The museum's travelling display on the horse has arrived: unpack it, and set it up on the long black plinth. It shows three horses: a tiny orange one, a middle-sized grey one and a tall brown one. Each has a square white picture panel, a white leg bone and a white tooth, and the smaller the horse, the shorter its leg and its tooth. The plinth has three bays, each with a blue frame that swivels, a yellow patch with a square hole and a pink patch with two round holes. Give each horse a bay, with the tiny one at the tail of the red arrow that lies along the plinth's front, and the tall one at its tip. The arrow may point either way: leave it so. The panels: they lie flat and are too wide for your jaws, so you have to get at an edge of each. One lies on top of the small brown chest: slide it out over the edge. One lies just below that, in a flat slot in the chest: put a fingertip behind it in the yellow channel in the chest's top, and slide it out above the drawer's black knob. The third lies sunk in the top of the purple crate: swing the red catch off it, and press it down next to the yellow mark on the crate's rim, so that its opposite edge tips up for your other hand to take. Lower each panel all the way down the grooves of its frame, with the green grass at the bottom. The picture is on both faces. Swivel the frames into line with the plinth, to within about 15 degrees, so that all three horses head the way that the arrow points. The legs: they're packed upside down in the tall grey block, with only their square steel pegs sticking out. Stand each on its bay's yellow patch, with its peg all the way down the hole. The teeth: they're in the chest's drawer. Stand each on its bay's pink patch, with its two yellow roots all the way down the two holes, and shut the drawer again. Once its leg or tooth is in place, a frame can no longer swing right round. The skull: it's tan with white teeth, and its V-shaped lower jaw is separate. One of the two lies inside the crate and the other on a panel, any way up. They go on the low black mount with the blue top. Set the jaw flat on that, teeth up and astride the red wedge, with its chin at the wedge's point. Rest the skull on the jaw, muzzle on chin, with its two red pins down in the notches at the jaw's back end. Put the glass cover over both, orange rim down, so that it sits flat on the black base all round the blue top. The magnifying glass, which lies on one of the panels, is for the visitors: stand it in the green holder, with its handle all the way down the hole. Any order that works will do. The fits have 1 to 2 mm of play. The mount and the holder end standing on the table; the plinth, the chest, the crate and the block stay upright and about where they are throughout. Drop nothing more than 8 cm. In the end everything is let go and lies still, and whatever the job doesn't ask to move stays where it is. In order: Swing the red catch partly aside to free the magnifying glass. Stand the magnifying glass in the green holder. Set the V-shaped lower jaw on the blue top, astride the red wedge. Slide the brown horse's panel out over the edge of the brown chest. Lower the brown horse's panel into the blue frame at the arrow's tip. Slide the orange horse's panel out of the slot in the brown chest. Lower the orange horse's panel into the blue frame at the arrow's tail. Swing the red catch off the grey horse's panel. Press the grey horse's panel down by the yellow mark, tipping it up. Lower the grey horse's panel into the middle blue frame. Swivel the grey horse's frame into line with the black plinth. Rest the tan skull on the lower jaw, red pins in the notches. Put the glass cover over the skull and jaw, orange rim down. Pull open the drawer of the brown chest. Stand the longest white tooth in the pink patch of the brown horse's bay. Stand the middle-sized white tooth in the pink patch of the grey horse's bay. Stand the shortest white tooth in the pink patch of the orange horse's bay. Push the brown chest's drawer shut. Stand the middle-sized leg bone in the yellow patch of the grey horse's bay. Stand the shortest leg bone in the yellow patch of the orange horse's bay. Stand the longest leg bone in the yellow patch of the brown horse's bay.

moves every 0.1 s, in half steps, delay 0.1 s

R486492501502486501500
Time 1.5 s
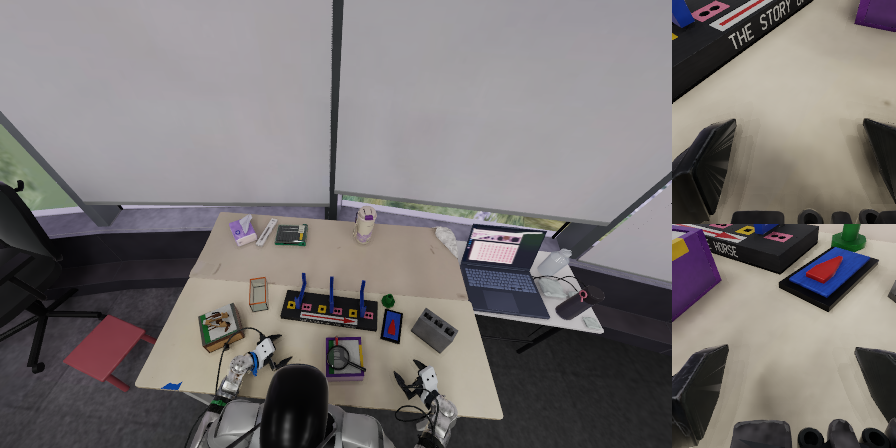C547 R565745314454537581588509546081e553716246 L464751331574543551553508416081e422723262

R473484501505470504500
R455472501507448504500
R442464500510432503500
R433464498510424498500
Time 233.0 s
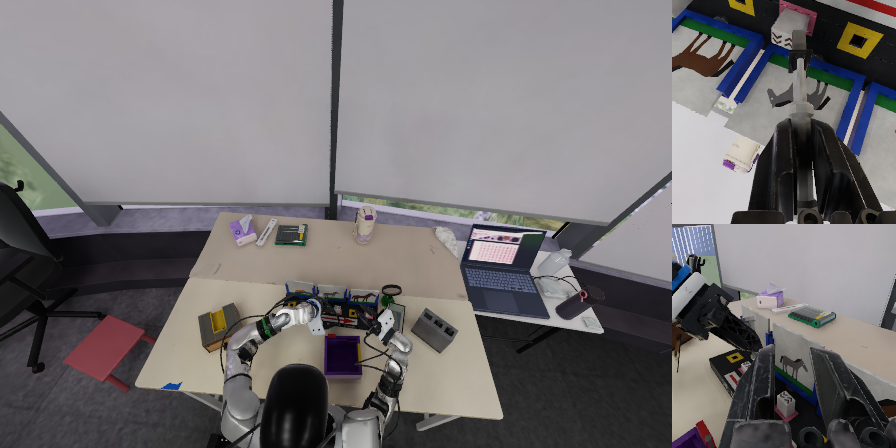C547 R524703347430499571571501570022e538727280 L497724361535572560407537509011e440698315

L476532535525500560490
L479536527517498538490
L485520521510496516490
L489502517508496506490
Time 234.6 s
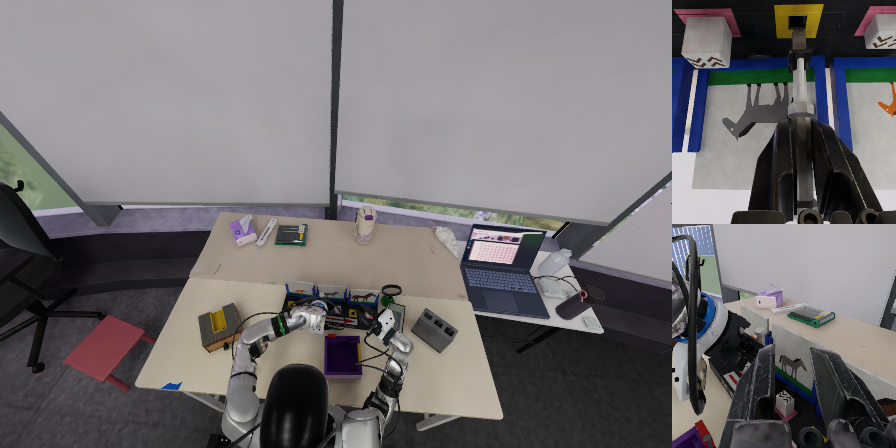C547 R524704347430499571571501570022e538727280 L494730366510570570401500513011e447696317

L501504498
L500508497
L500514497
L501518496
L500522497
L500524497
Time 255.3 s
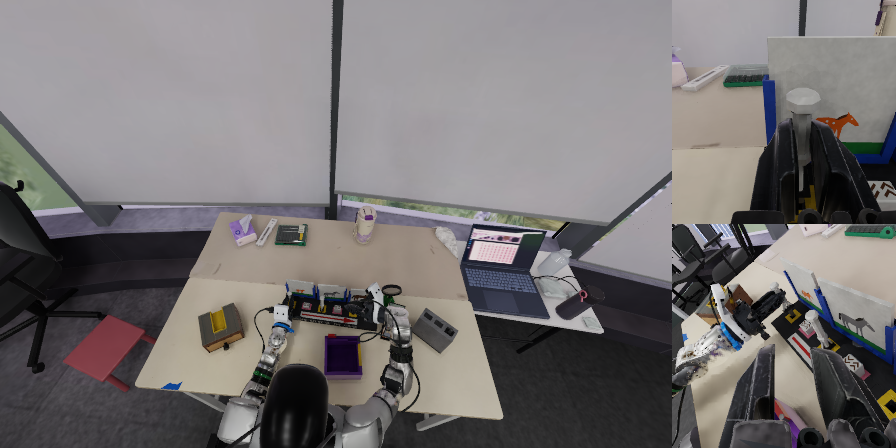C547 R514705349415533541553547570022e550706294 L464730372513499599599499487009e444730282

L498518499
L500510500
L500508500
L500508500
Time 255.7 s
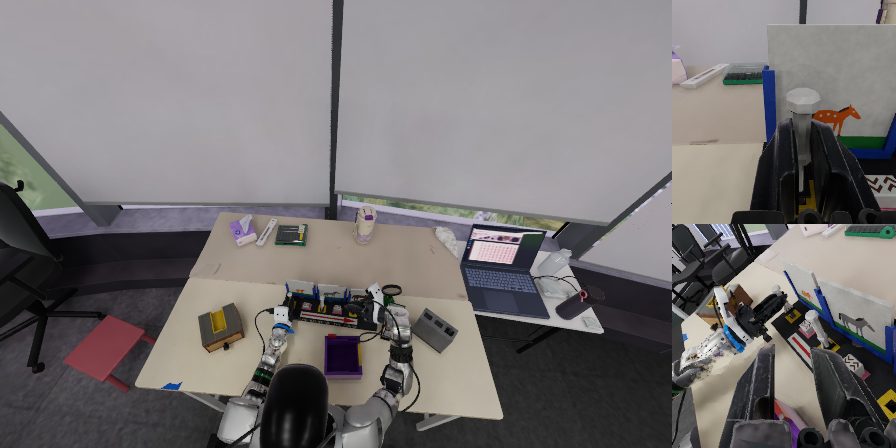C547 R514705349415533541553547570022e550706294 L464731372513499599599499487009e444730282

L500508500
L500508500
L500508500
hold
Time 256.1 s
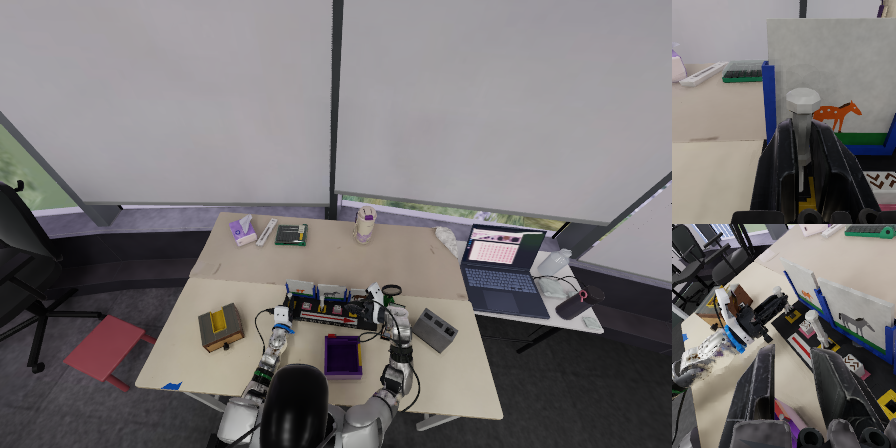C547 R514705349415533541553547570022e550706294 L464732372513500599599499487009e444730282

hold
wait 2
R518502497501512496500 L500508500
R538502493502524494500 L500516500
R568500485505540488500 L500520500
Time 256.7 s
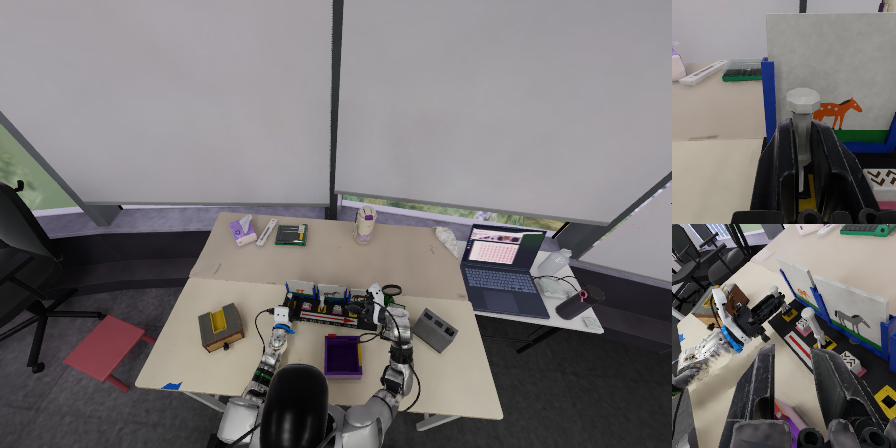C547 R516706349417535544556547568022e551707293 L464733372513500599599499487009e444730282

R589496479509552484500 L499518502
R602494476510560482500 L499510502
R603490475510560482500 L500504500
R597484472511556483500 L500502500497500500532
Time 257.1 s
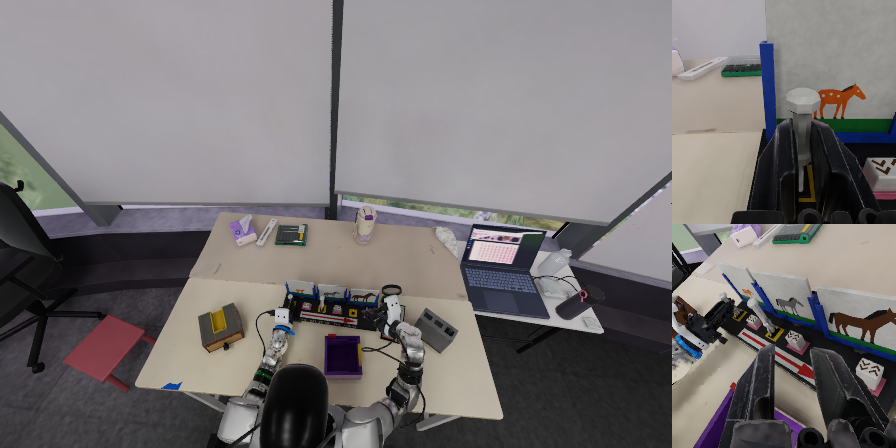C547 R530708346437541566577539550022e554711286 L464736372513500599599499487009e445730282

R596482474511556483500 L500502500497500500532
R600484472511558483507 L497500479498500499522
R603488472510560482507 L492498459
R604494470510560482508 L493496447
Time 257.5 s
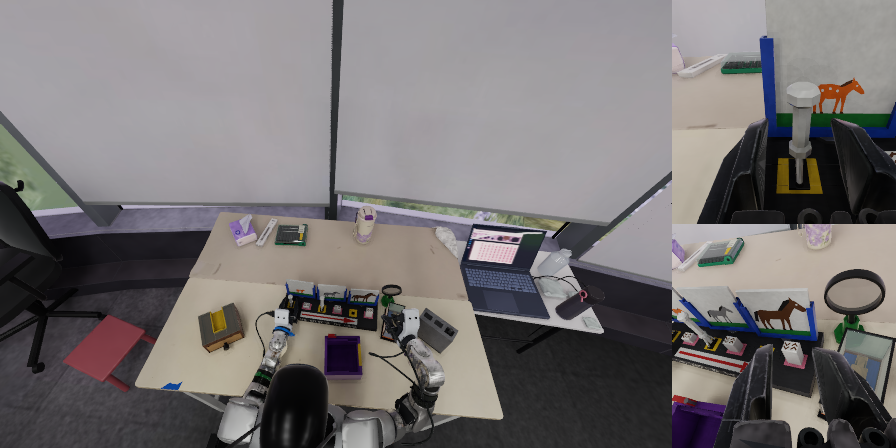C547 R551707341475542587595525516026e558712274 L464737370514501599599499487039e444731280

R604498470508560481505 L494490448
R607504470508562481506e496516449 L496492468
R612508470508564478500e497514442 L500492487
R608514471510562479505
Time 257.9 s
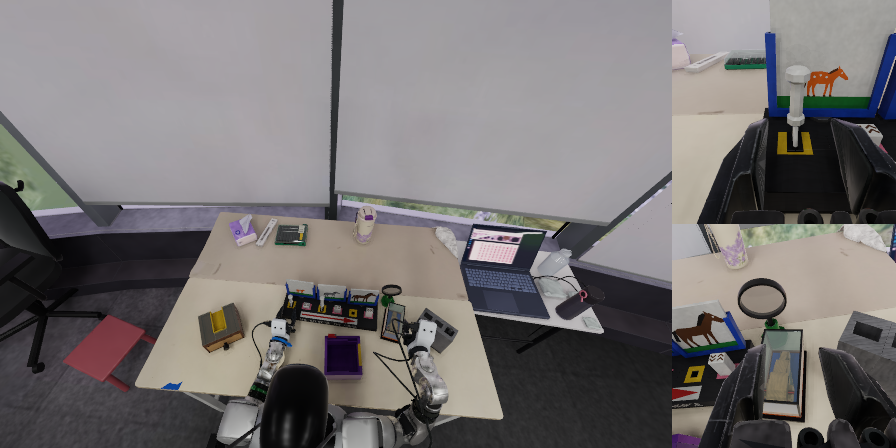C547 R569708336512540591597514481034e557715268 L463736362514501599599498486039e443732272

R606514474511560478500
R606530472508560478500
R604536470507558477500
R585534475506548481500
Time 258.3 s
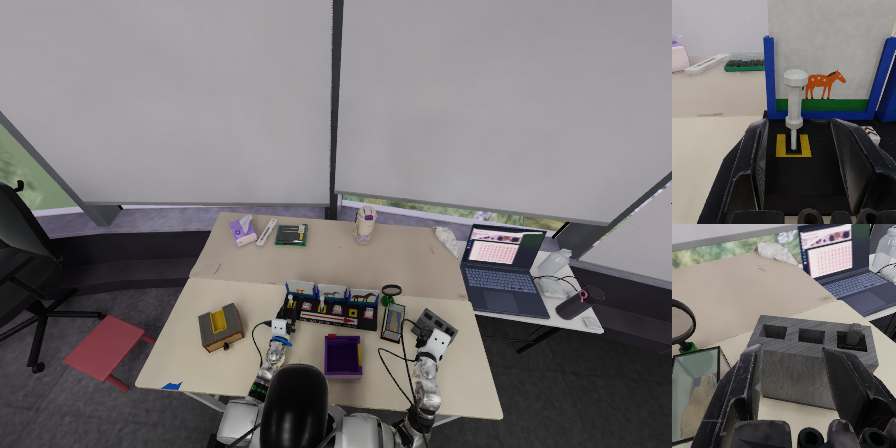C547 R587712331548531582585506448037e553719261 L464735362514500599599498486039e443732272

R566526478503538484500 L498502499
R539514486501522490500 L498502499
R519508490498510493500
R507504495
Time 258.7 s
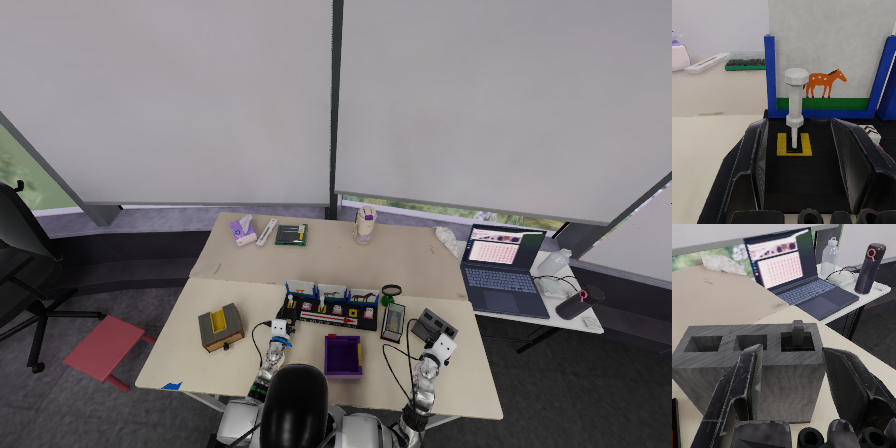C547 R597716329565525572574503432037e550722260 L463736362514501599599499486039e442732272

R504504495
R502504494
R502504494
hold
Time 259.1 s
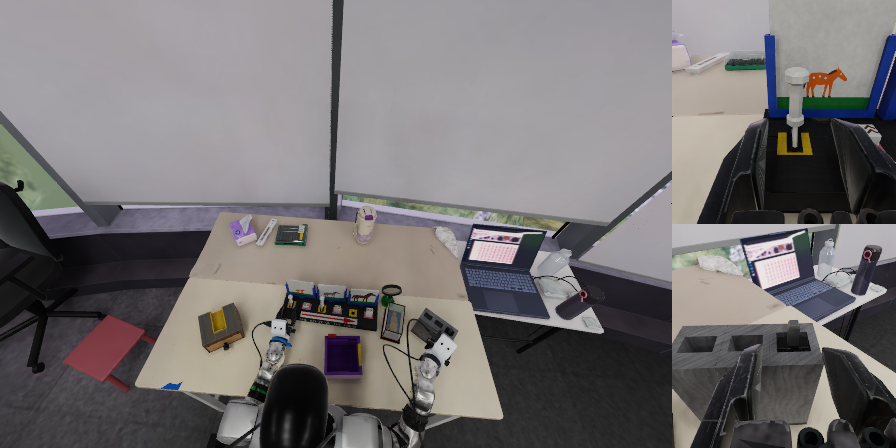C547 R598717329566525571573502432037e550722260 L463736362514501599599499486039e442732272

hold
hold
hold
R514504514 L511488493497512497500
R528510532 L519474487495524493500
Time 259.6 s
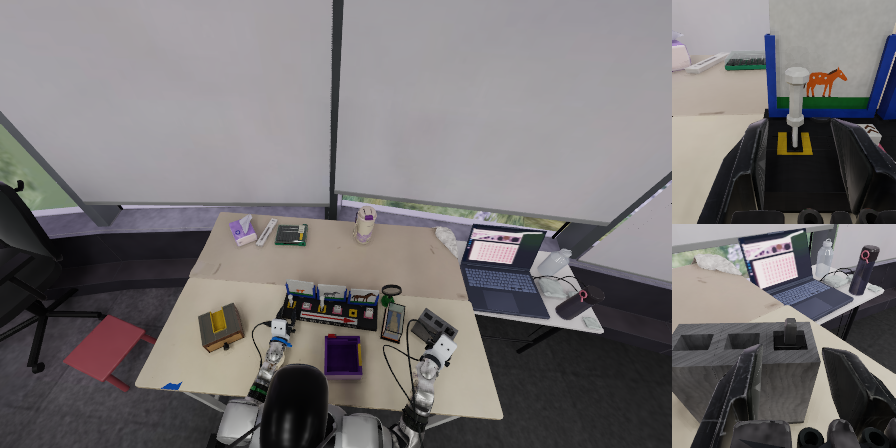C547 R598717328566525571573501431037e550722260 L463736362514501599599499486039e442732272

R539514538 L536454476489544485500
R538516535 L548442468486556480500
R524512521 L555432463484564479500
R512506510 L558430460483568477500
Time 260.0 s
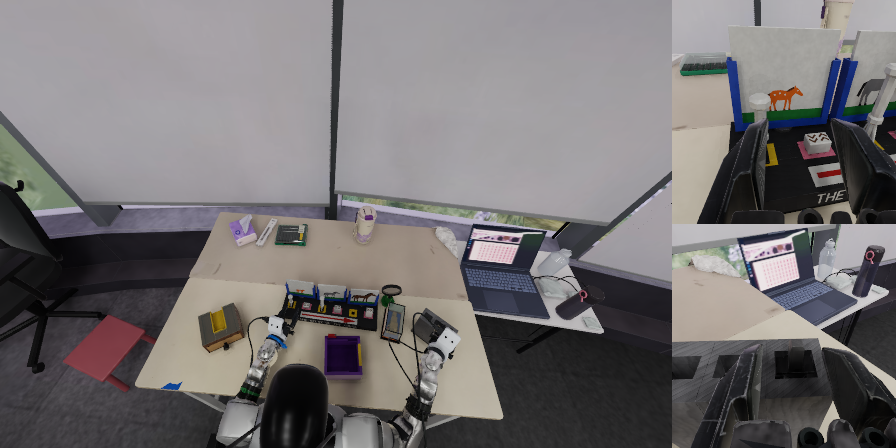C547 R603719334566525571573501431037e552721264 L468729358535504593593493465039e436730271

R503498503500500500462 L558426460484568476500
R503494503500500500462 L555428457482568474500
R502474501500500500477 L552428458481568476500
R502454501500500500492 L549428458481566476500
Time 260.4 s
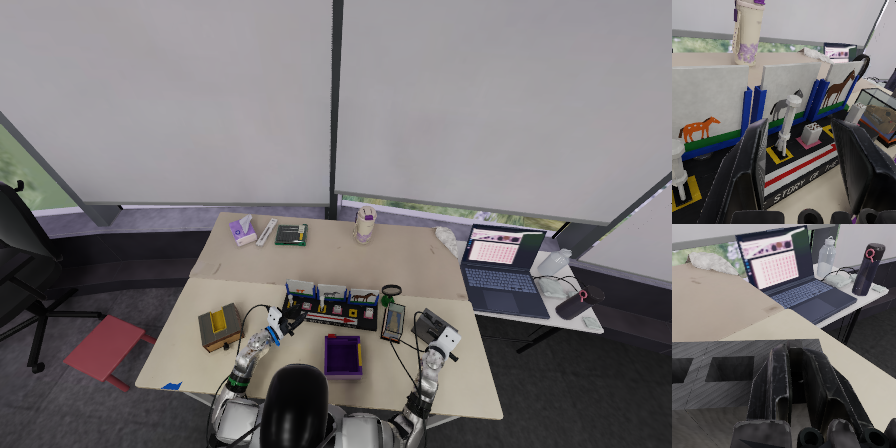C547 R604720335566526570573500431009e553720266 L480715350575505566565476428039e429726280

R500430500503500500492 L545428460480566478500
R501420498503500500492 L543430458480566478500
R500418497 L542430460480566478500
R501418496 L541430461480564478500
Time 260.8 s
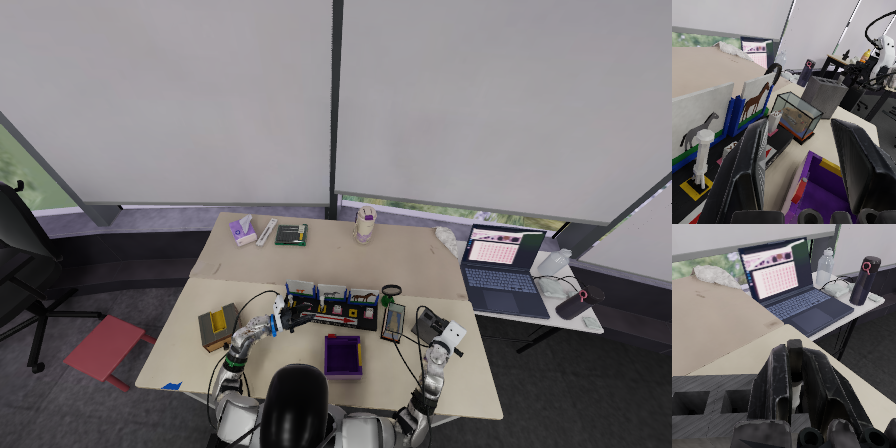C547 R604708335566525571573500431009e556715269 L490702343595499530527463411039e427719293

R500422497 L532444469481552482500
R501422496 L522456477485540484500
R501436496 L510474488491522489500
R501450496 L503482497495510493500
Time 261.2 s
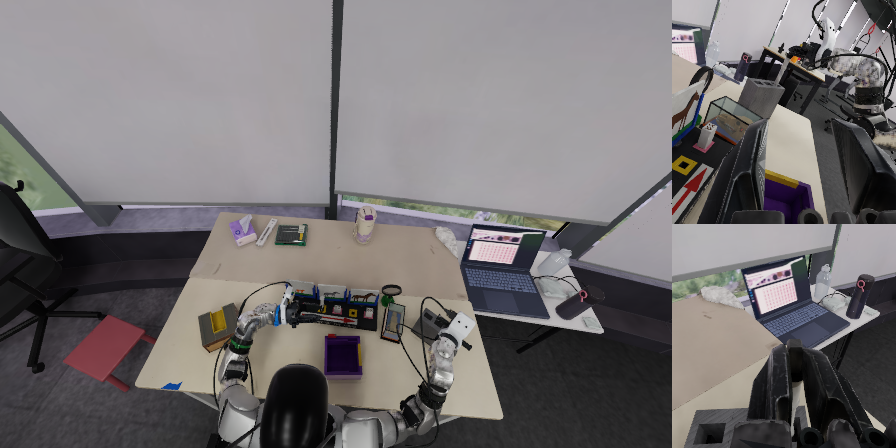C547 R604692335567523571573500432009e560708274 L496694337600492501497454411039e430714302

R500474497 L497486500498504496500
R500492497 L497484500
R484498500502498491492 L496486502
R469488500510496479492 L497484503
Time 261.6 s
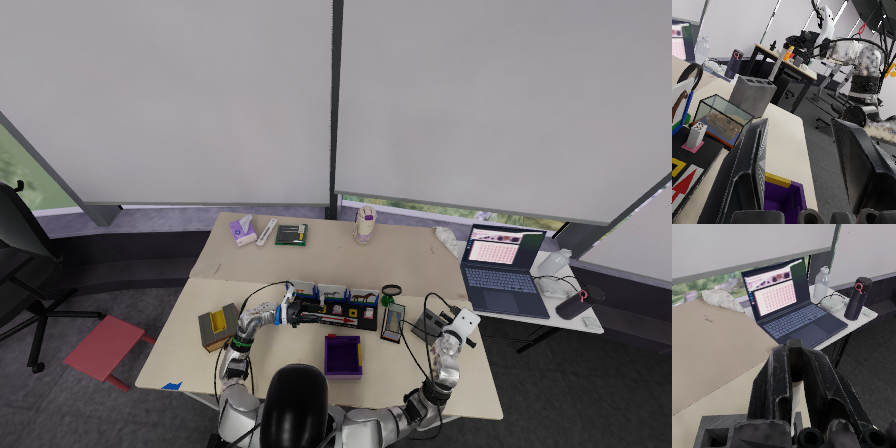C547 R604688335567524571573499432009e562705276 L497694336600492498494452412039e431713303

R443476502517492459492 L496488505
R426466500523490446492 L497490503
R414464503526488435492 L499496502
R408462503530484434492
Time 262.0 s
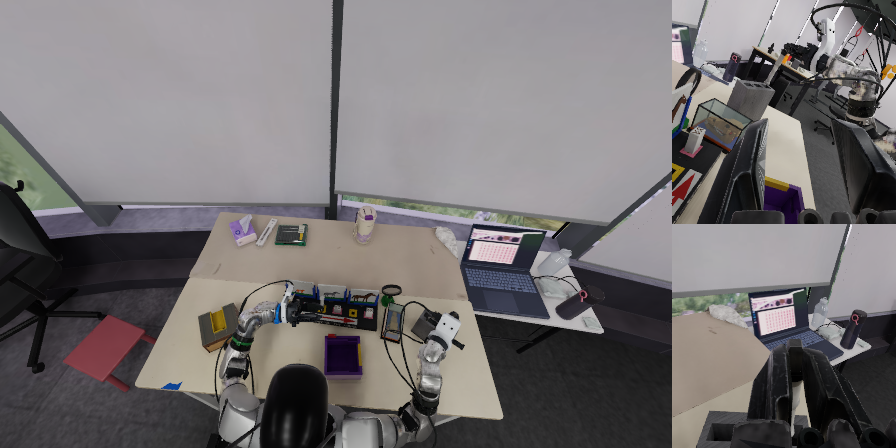C547 R595688335566504575575486435009e559712269 L496692337599490497493452412039e431713303

R405466503531484432492
R404472502531484432492
R401480502530484431492
R401488499528484430492
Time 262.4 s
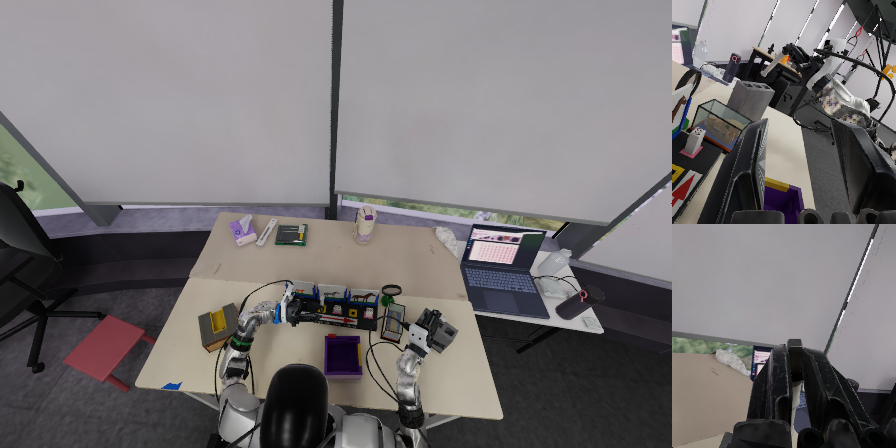C547 R579685335553468578571467438009e554718258 L496692337599490498493452412039e431713303

R403498499527484431492
R402506498526484433492
R402514498525486434492
R403520496525486434492
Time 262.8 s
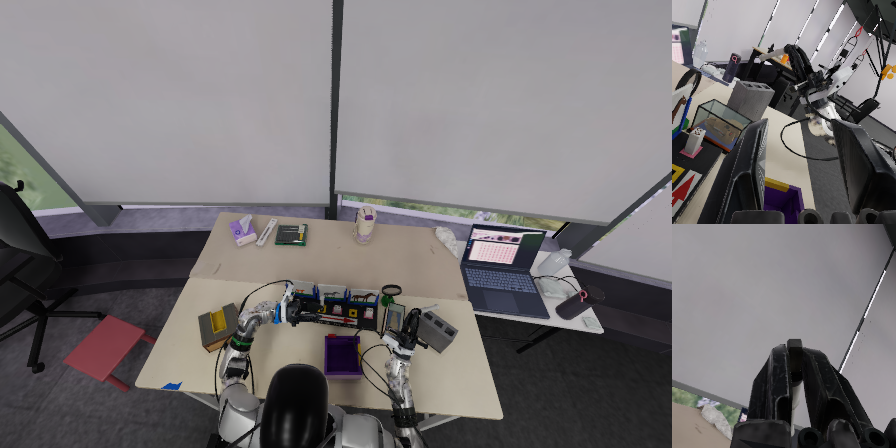C547 R562684335527438574560450437009e553719255 L496692337599490498493452412039e431713303

R405520498525486434492
R406524496523486433492
R408528497522488434492
R410530497522488434492
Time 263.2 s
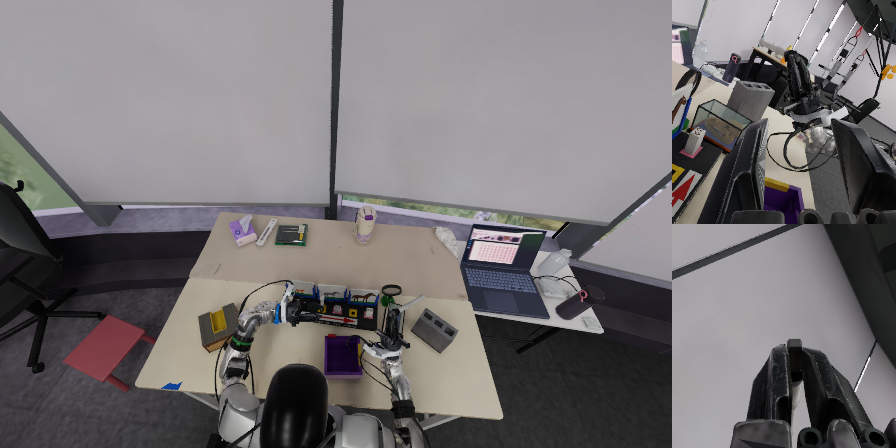C547 R545687334492424564542439433009e553719259 L496692337599490498493452412039e431713303

R410530497523488436492
R412530496523488436492
R413528497523488436492
R415528498523490436492
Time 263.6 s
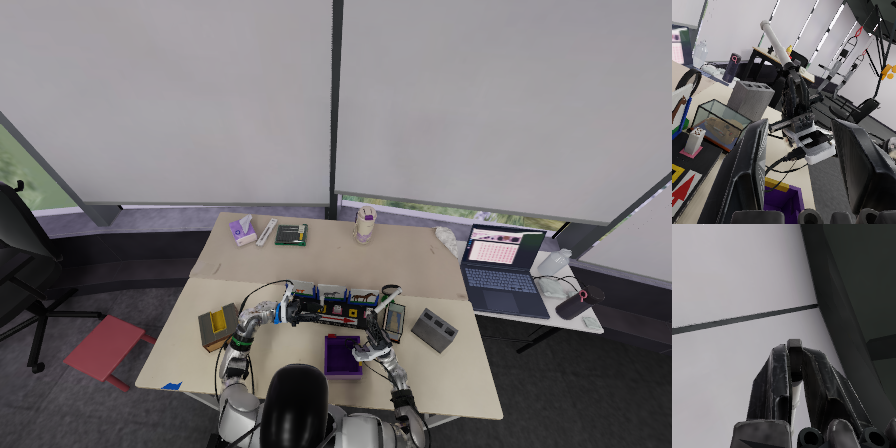C547 R530691334460425552526436428009e554718264 L496692337599490498493452412039e431713303

R415526498525490437492
R415526498525490437492
R416522500525490437492
R416520500523490439492
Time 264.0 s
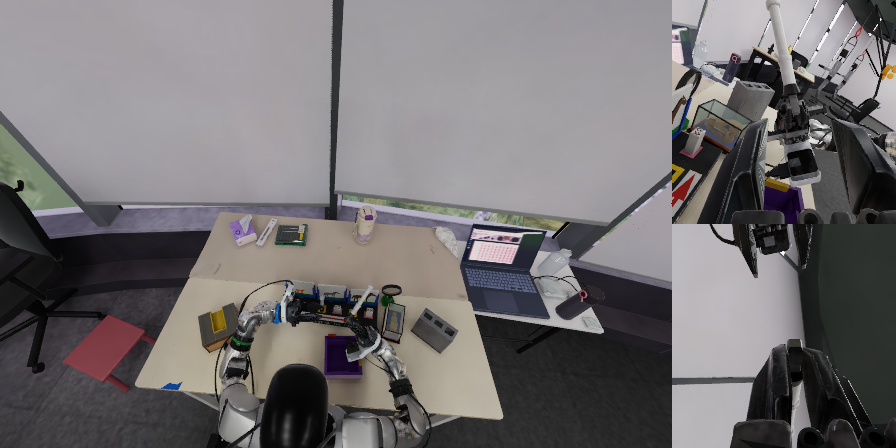C547 R512697333425444536505441419009e556716271 L496692337599490498493452412039e431713303

R433514498520492452492e499490528
R450508500515494463492
R475502502510498482492
R492494503506500492492
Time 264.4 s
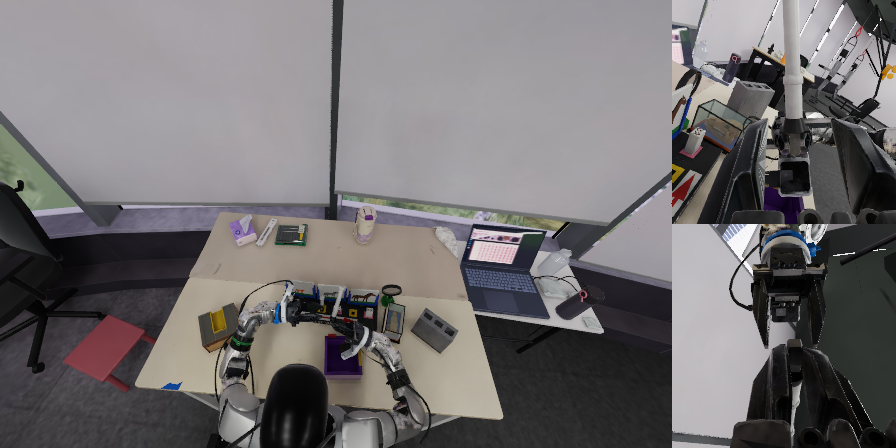C547 R500700333410465526494450413009e556713276 L496692337599490498493452412039e431713303

R500492503
R502490504
R503488503
R503488503
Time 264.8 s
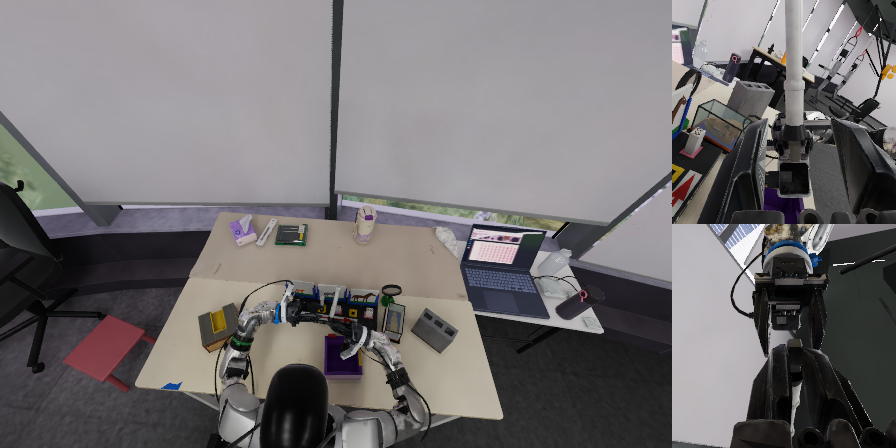C547 R499701333409468526493451413009e556713277 L496692337599490498493452412039e431713303

R503490503
R503490503
R503492503
R502496501
hold
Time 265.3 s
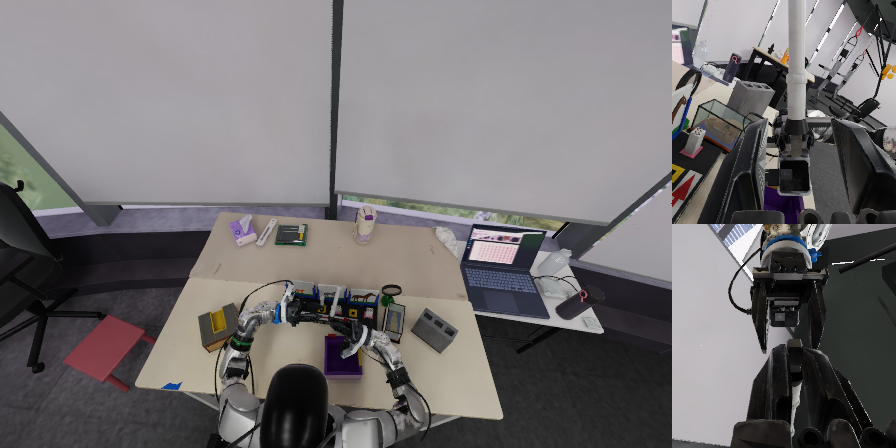C547 R500700333409467526493452412009e556713277 L496692337599490498493452412040e431713303

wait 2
L523498501500500500492
L547494500499502502492
L557496498
L554502499
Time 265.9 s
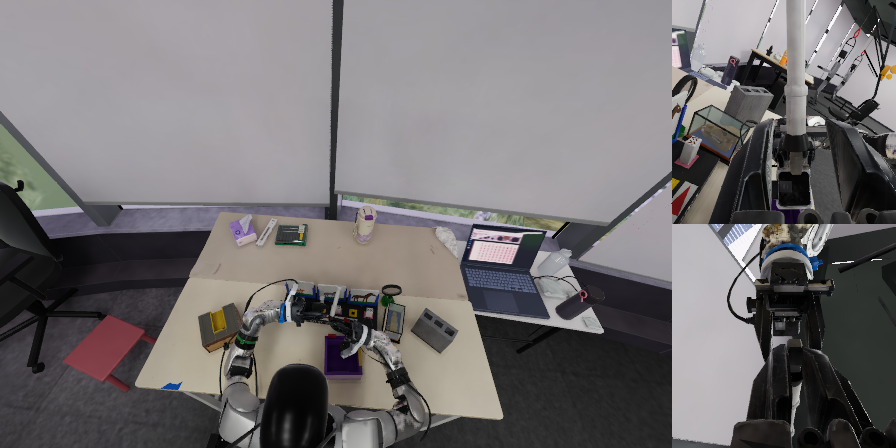C547 R500700333409467526493452412009e556713277 L501691337599489497492453412032e434713305

L533506499
L514506499
L503506500499500502468
L501504498499500502468
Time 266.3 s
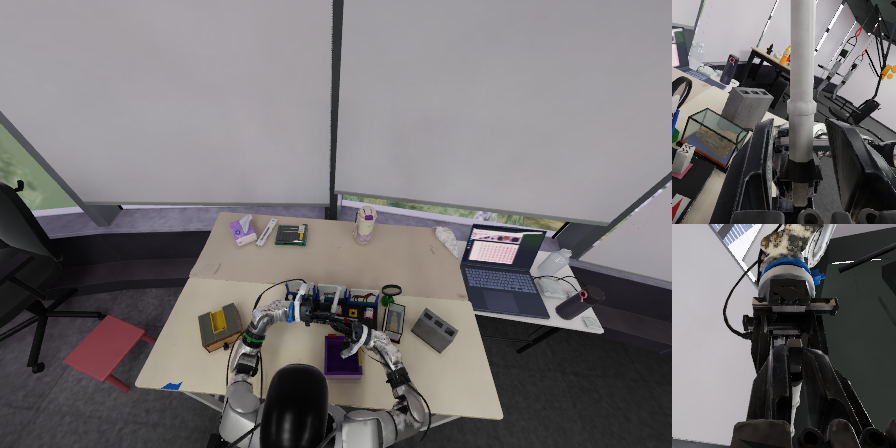C547 R500700333409467526493452412009e556713277 L507691337599490497493452412024e438713306

L503504497499500502484
L501504498499500502488
L503504497500502500488
L503502497500502500488
L501504498
L501504498
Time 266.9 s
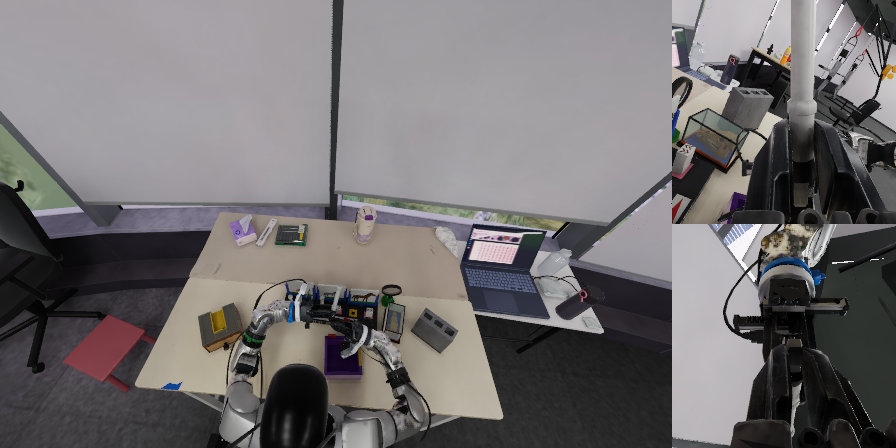C547 R500700333409467526493452412009e556713277 L507691337599490497493452412013e438713306

hold
hold
R500500500500500500515
R500500500500500500515
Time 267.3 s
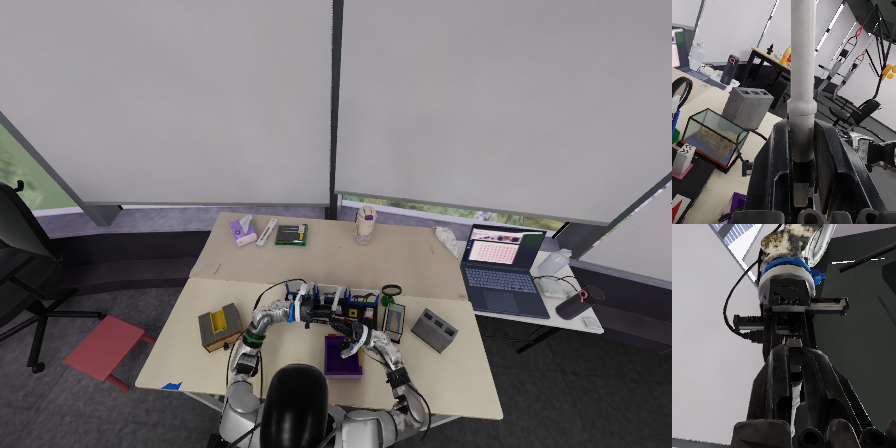C547 R500700333409467526493452412010e556713277 L507691337599490497493452412013e438713306

R500498500502500501511
L496494505
L497494503
L497494503
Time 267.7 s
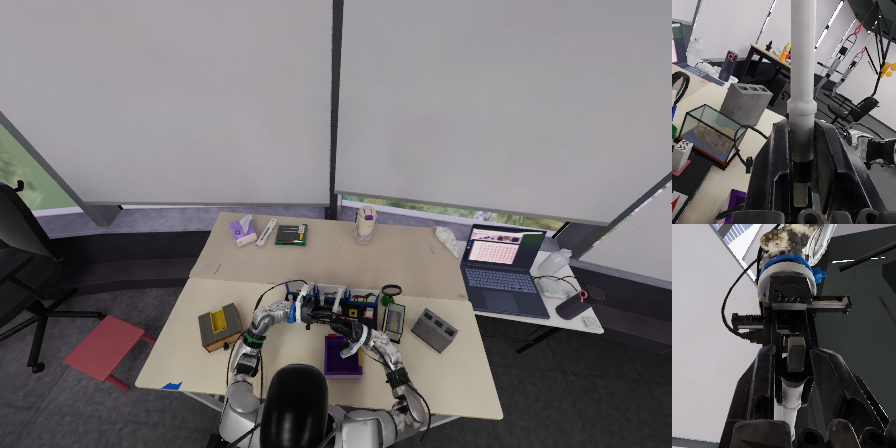C547 R500699333410466526493452412022e556713277 L507692336600491496492452413013e438713306

L497496503
R524510494 L499496502
R547518488498500499500
R561526484
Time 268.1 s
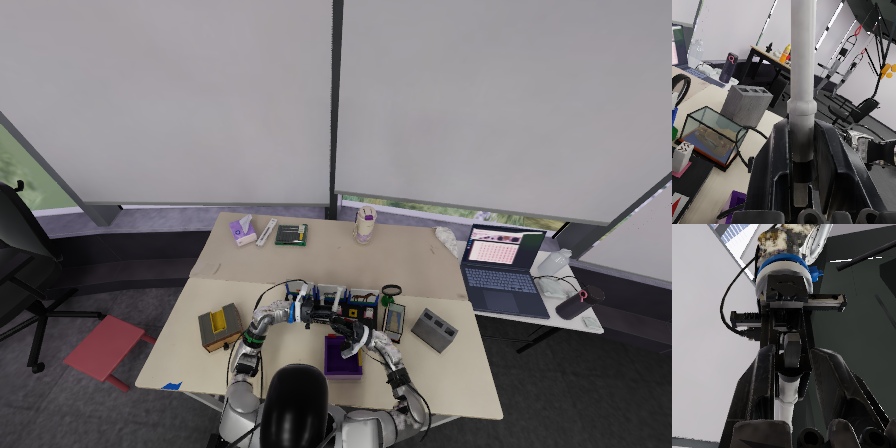C547 R502700332410466525493453412022e556713276 L507691336599490497492452413013e438713306

R563524485
R538512493487496510500 L495502506510494503490
R514502502473492519500e505492504 L491504513523488507490
R495492509449484538500 L482512527542480512490
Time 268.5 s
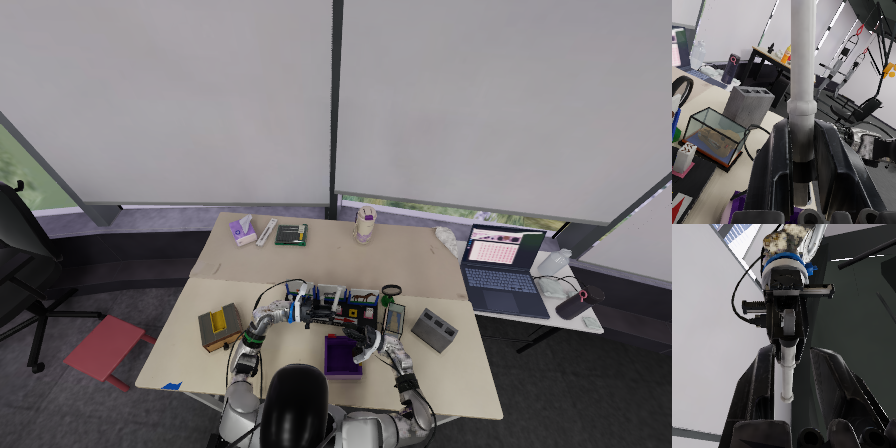C547 R510703330410465526495449414022e558711273 L506691337600491498495455411013e437713306

R490492512434480549500 L480518533554476517490
R487494515425478557500 L476522537563470519490
R487494515424478559500 L476522537567470520490
R486492514424476559505 L476520537568468521490
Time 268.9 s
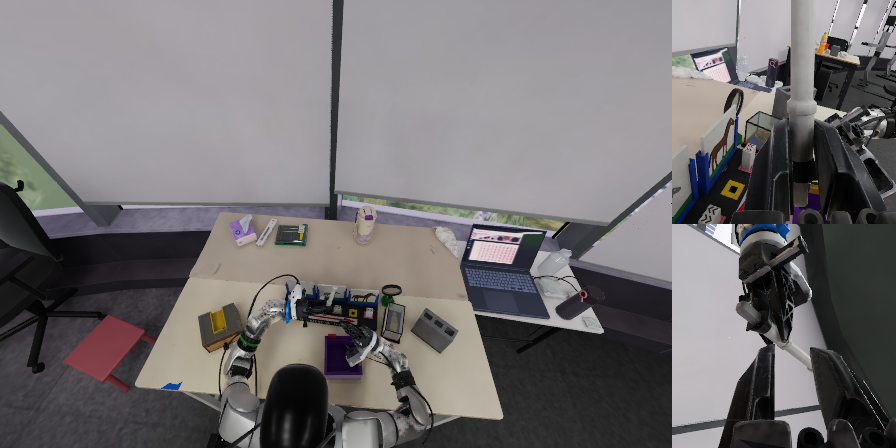C547 R509701332418452531518427434022e557712275 L503693342599498510510481402013e434713305

R486490514424476559505 L475520539570468523490
R486490514424474559506 L476518537568470521490
R486490514425474560500 L475518539567470520490
R484490513425474560505 L481514531554476517490
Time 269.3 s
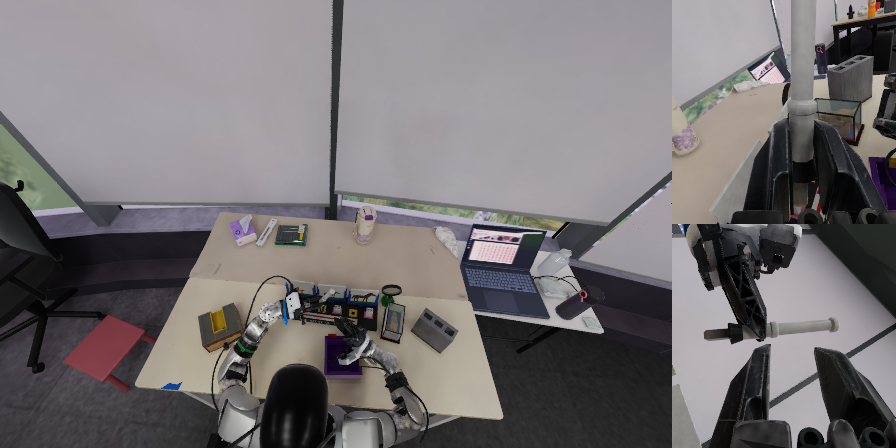C547 R506699336434442547555419479028e555715275 L498697350595502531529527408014e430714301

R484490513424476561500 L484514525541480514490
R483492514424476561505 L491510513522488508490
R483492514424476561500 L494508508510494503490
R480496514424474561505 L497506503
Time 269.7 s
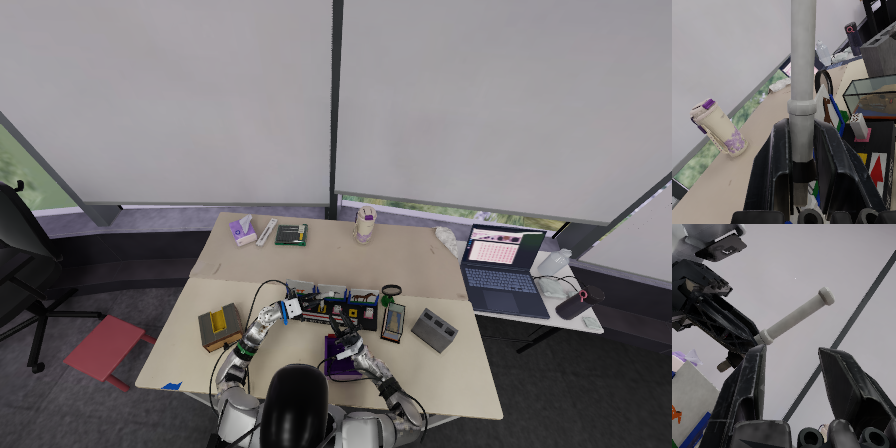C547 R504697339446444563579440515033e554717273 L496698353592500540535548420014e429716299

R478498513423474560500e495508488 L497506503
R478500513424474559500e495508493 L497506503
R480496512427476558500 L499506502
R482496509441478547500 L499506502
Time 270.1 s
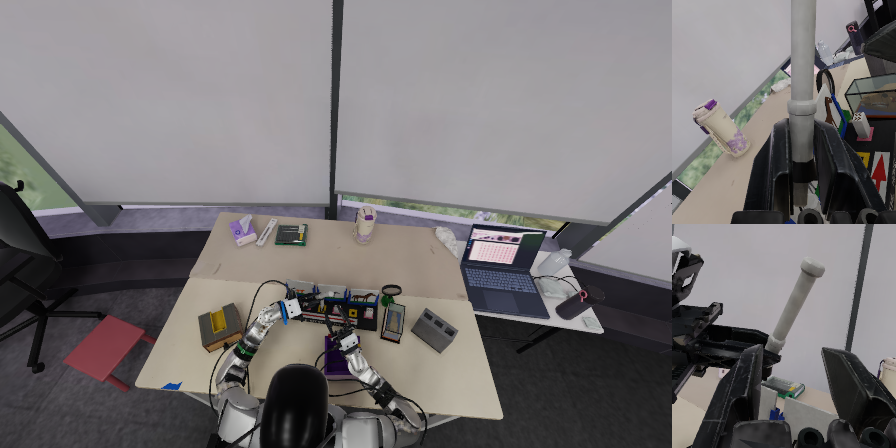C547 R502695342455458579589486544037e553718272 L495698353592499540535549420014e429716299

R485498505453482536500
R492502501473490519500
R494502498488496508500
R497502497
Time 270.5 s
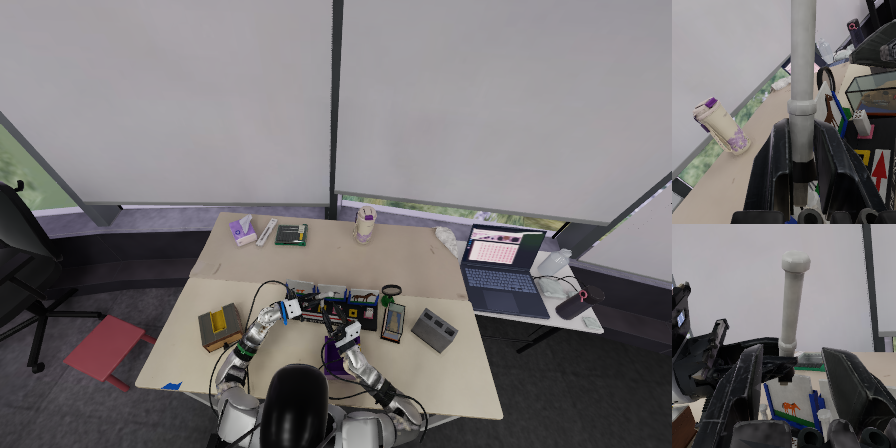C547 R500694344455472585583522551037e554717274 L495699354591500541536549421014e429716299

hold
R497500497
R497500497
R497500497
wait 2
R486496520497498503493
R476492543496498505493
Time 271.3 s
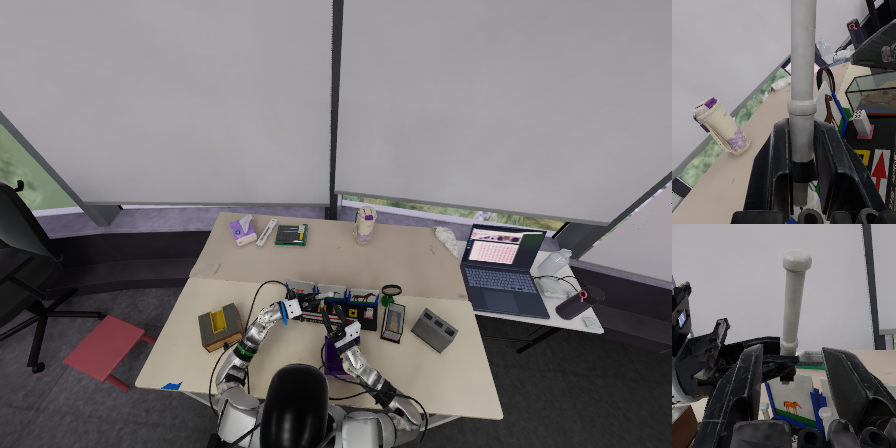C547 R499694344455472585583523552036e553717275 L495699354591500541536549421014e429716298

R473494556496500502495
R477500554494500498500
R489504535
R497508519
